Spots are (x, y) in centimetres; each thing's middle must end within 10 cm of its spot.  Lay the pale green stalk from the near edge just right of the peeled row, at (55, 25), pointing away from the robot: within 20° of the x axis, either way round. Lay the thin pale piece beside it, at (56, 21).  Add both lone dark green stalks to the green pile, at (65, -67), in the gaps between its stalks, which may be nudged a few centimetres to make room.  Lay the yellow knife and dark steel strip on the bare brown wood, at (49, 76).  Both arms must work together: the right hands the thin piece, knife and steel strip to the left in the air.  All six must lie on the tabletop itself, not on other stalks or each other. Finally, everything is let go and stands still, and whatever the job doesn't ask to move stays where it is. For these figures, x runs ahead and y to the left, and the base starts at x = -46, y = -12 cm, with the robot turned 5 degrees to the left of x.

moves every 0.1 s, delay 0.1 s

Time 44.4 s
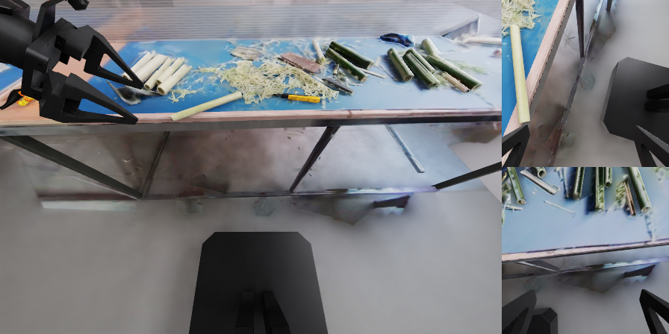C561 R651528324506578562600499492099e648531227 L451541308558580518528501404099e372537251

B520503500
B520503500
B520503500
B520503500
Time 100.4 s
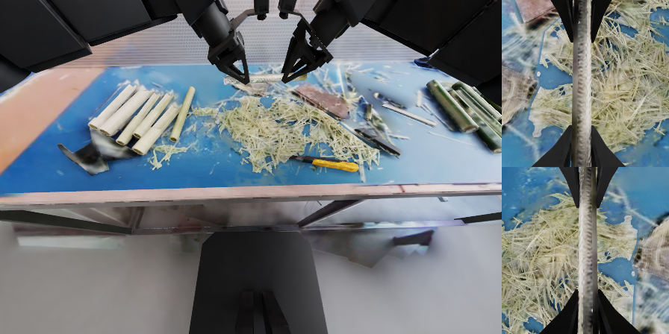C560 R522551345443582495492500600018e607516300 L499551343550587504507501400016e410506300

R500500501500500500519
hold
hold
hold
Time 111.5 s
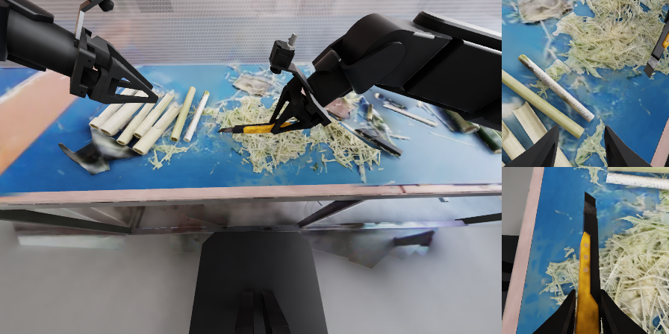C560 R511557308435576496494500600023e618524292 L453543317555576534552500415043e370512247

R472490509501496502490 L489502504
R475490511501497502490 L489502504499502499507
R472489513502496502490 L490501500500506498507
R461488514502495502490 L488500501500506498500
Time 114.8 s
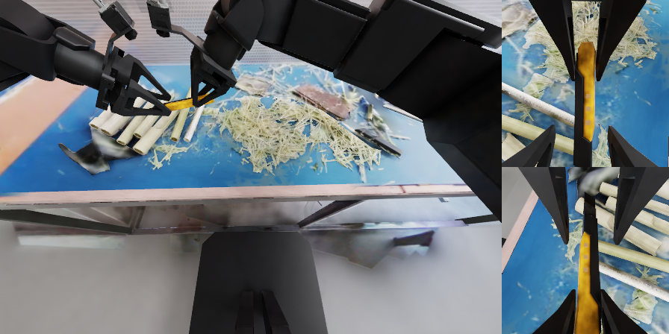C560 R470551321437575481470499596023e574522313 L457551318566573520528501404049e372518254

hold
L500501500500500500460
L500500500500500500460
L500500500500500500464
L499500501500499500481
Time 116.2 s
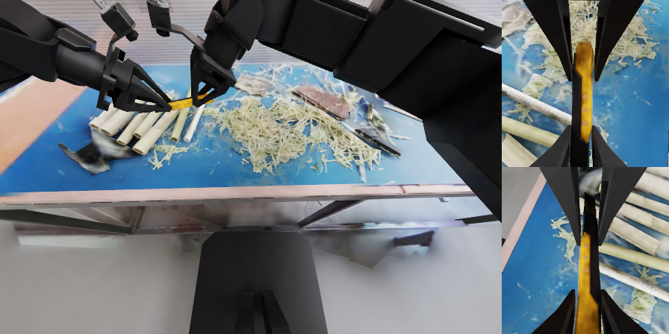C560 R469551322437575481471499596032e574522313 L457551318566573519528501404018e372518255

hold
hold
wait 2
R511491502
R521480505
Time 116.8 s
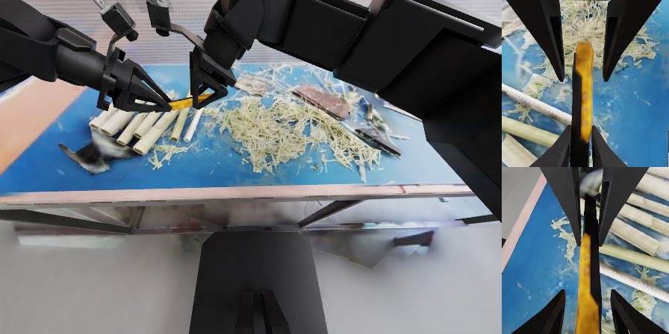C560 R469550321437575480470500595043e575521313 L457551318566573519528501404018e372518255

R529472511
R525481513501503500500
R529494507501507500500 L486501502500494500490
R534500499500509500500 L472502505500489500490
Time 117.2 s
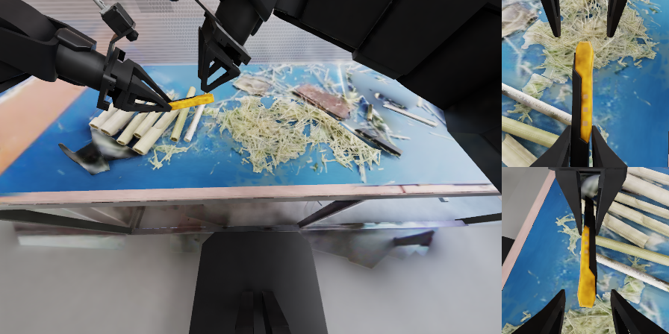C560 R477542324436575482472500596043e581516311 L457551318566573520528500404018e372518254

R546501496500509500500 L459504505500486501490
R532501498500506500500 L468504504500489501490
R528505494500506500500e529512488 L471503505500490501490
R530508492499508500500e533516484 L467503506500489501490
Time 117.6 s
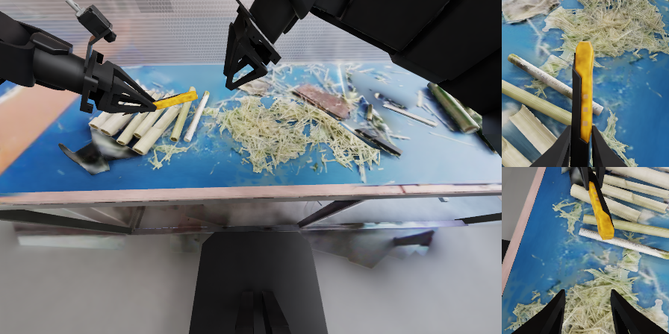C560 R489541324435575490483498599043e595517307 L447552319563573527540500408018e369516246

R542512491499509500500 L457504507500485501490
R534510498500507500500 L465503505500488501490
R530508495500507500500 L469503503500490501490
R531509493499509500500 L466503505500488500490
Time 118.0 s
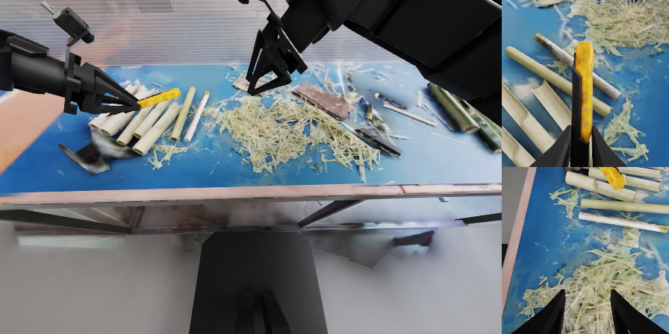C560 R500543322434575497494499600043e606520300 L437552322559573536552500414018e368514239

R542511492500510499500 L456504506500485501490
R533509497500508499500 L465503504500488501490
R529508494500506500500 L468504503500489501490
R532509493499508500500 L466505503500488501490
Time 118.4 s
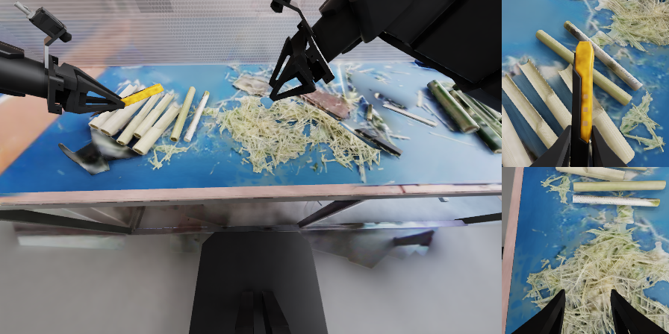C560 R512544320434575504505499600043e617521292 L426553324553572544563501423018e367513234

R543512493499511499500 L456506503499485501490
R533509496500508500500e526510473 L465504502499489501490
R529509494500507500500e522510474 L467504502499490501490
R531510493499509500500 L465504503499488501490
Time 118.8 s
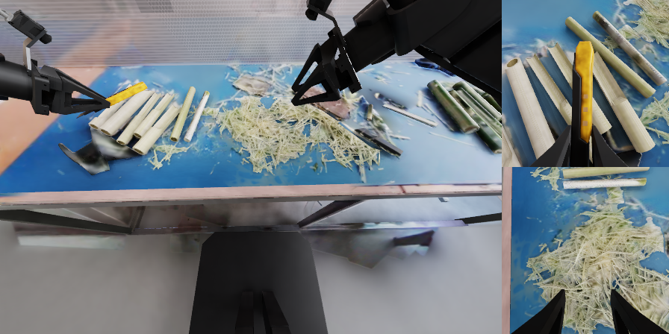C560 R523546318434574511516499599043e627522282 L416554326547572551573500432018e367511229

R543511493499511499500 L455505503499485501490
R532508495500508499500 L465503501500489501490
R529509494500508499500 L467504501500489501490
R532509493500509500500 L464504502500488501490
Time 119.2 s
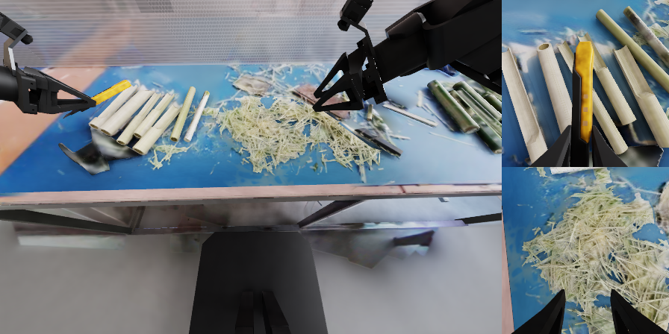C560 R535548317435574519527499596043e635523271 L405555328540572557582500443018e367510227

R544511492499512499500 L455506501499486501490
R533509495499509498500 L464504500499489501490
R528508494499507499500 L466503500499489501490
R531509493499508500500 L464503501499488501490
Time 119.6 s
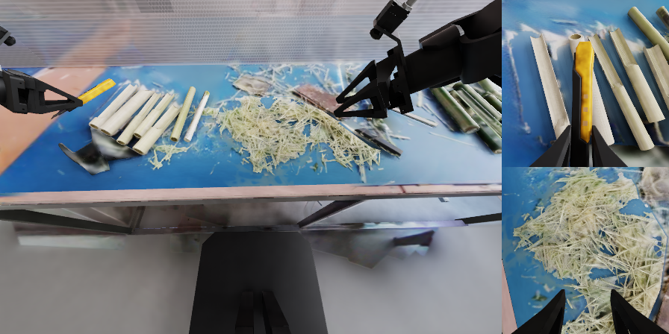C560 R546550315438574526538499592043e642521258 L394556330532572561589500454018e367510225

R544511492499512498500 L457504501499486501490
R533508494499509498500 L466503499500489500490
R528508493499508499500 L467503499500489500490
R531509493499509500500 L463504499499487500490
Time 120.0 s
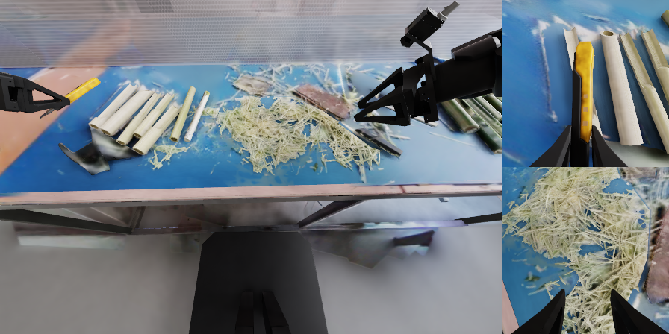C560 R558552313441574533548499587043e646518246 L383557332523572565594500467018e367510225

R544511491499512498500 L457504500499486500490
R533509494499509498500 L468502499500490500490
R530510493498508498500 L468502500500489500490
R533511493498509499500 L465504500499488500490
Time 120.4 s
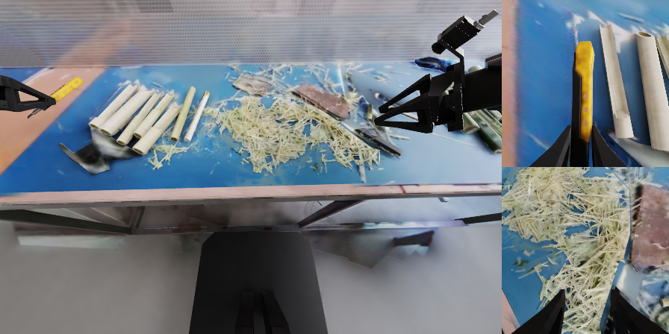C560 R569553312445573540558499582043e648514234 L371557334513572568598500481018e367510225

R545513492498512498500 L459504501499486500490
R534512493497509498500 L472504501500490500490
R533512494497509499505 L476504503500492499490
R536512493498510500505 L471505504499490499490
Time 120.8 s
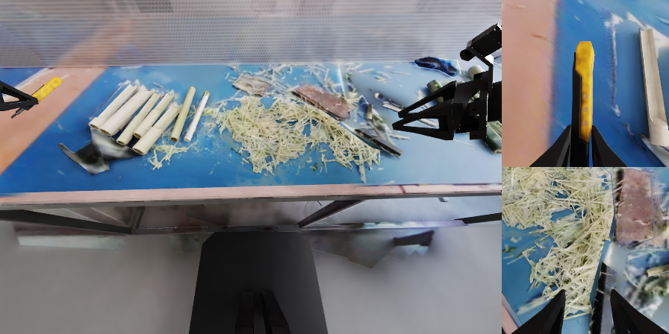C560 R580554310448572546565499576045e648509223 L359558335502572569600501496018e367510226

R548515491497514498500 L462505505500486499490
R536512493497510498500 L472502502500490500490
R518509495497505498500 L473503502500491500490
R507507497498502499500 L467503505500489500490
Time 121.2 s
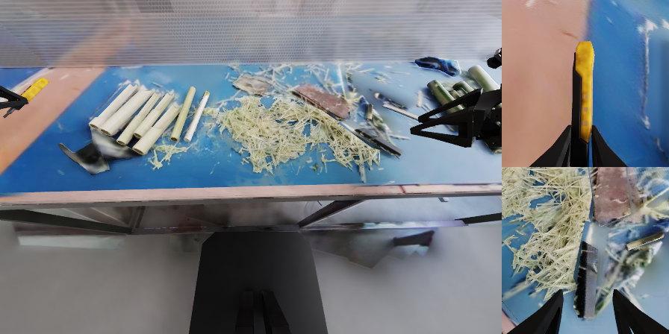C560 R591556308454573551573499568047e647506216 L348559336493573568600500509018e367511229

R505506496 L460503505500486500490
R505507496 L458500504501485500490
R505507496 L458500504501486500490e500514513
R505507496 L459498504501486501490e501515515
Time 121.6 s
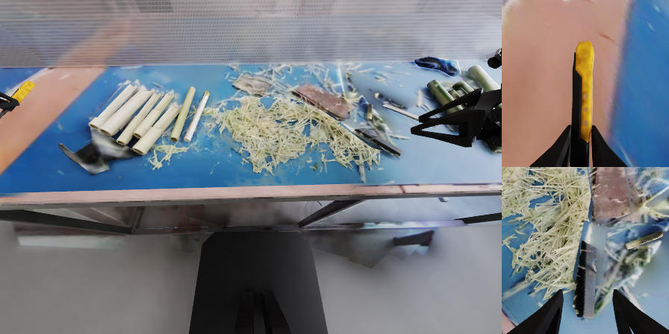C560 R591557308454573551573499568047e647505216 L335562338482574565597501526018e367513234

R505505497 L468512503502489499490
R504502498 L478518502501493500490
R502502499 L482520499500494500490
R502501500 L487518498499495500490
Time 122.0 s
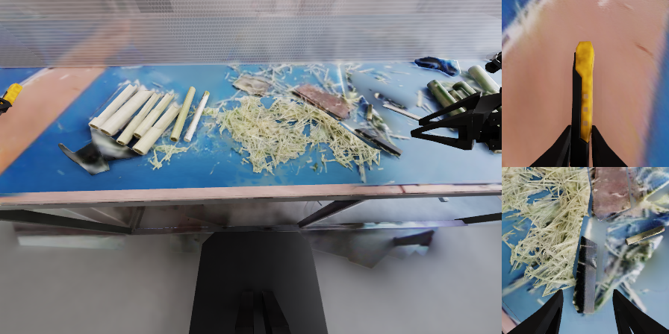C560 R592558307455574550574499567047e647505216 L325566340474572564593500538018e368518239

L492516497499497499490
L495514497
L496513497
L498512498
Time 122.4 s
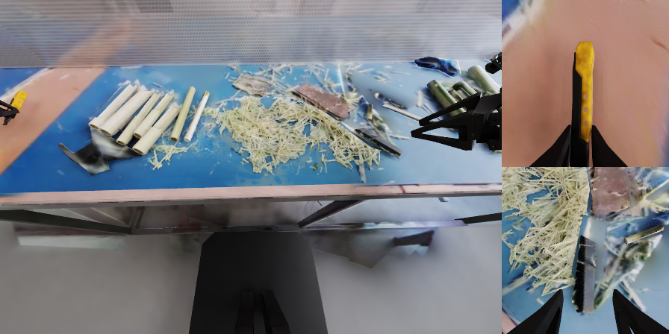C560 R592558307455574550574499567047e647505216 L322571340472573563591500541018e368520241

L499511498
L499510498
L498510498
L498509498
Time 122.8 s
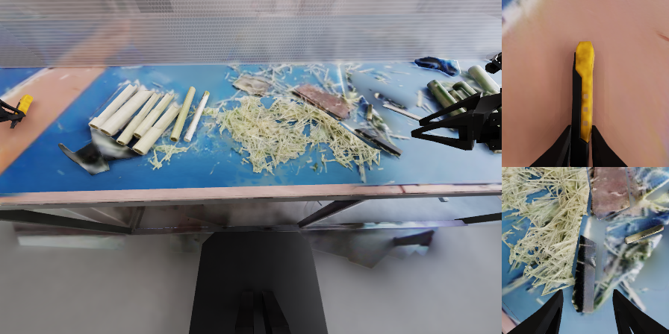C560 R592558308455574550574499567047e647505216 L322574340472573563591500541018e368520242

L498507498
L498504498
L498502498
L498502498
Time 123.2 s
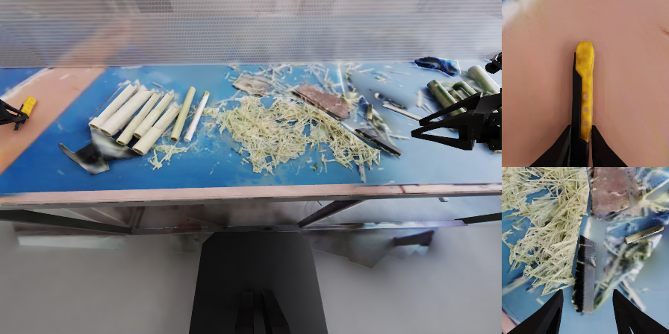C560 R592558308455574550574499567047e647505216 L322575340472573563591500541018e368521243

L498502498
L498502498
L499502498
L499501498
L499501498
L499501498
L499501498
L499501498
hold
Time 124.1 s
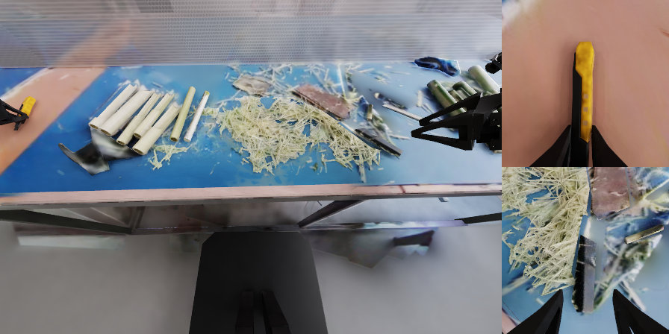C560 R592558308455574550574499567047e647505216 L322575341472572563591499541018e368521243

hold
R499515499500503500500 L500501499500500501514
R497530499500506500500 L500501499500500501510
R493542492497505500500 L500501499500500500508
R489529491
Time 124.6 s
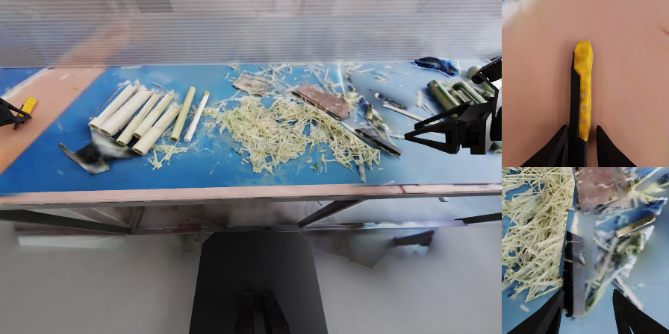C560 R595565309460573555580498560047e647505217 L322576341472572563591500541027e368521242

R489523494498498501500 L499484500
R492521499 L500472500
R490524497498498501500 L498463501
R491515499 L499468506504501502500
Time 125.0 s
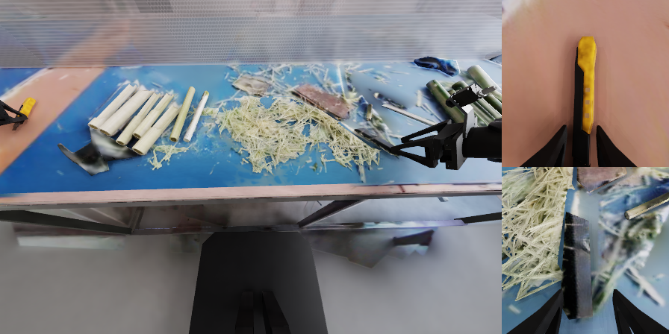C560 R594573308461573556581498559047e647505219 L322574338472575560591500542027e368520242

R491511498498497501500 L500471507504501501500
R491511496497497501500 L501473506503501501500
R491510496497498501500 L501469507505501501500
R491510496497498501500 L501471506505501501500
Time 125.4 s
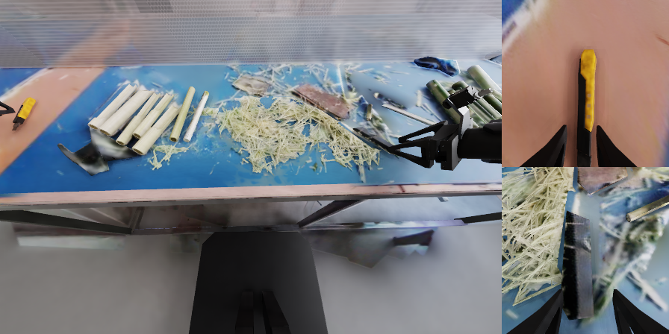C560 R594573308461572557581497559047e647505220 L322568338472575559591501542027e368519241

R490510496497498501500 L500474505504500501500
R492510496497498501500 L500475505504500501500
R492510496497498501500 L501476506504501501500
R493510496497498501500 L500477505504501501500
